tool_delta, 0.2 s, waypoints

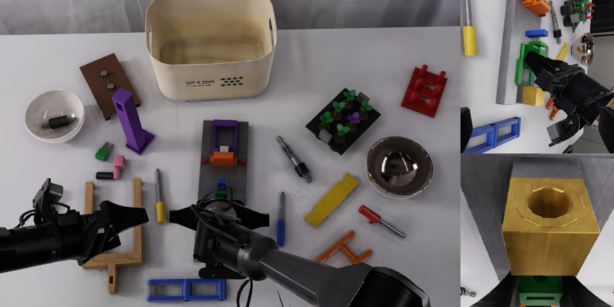R -17 917 350, 1 86 51, -100 -1 3, 28. L -166 822 285, 78 52 35, 53 -84 8, 100. Camera 968, 0 89 45, 100 0 0

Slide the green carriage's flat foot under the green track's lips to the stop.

R505500500501502500497 L500500500
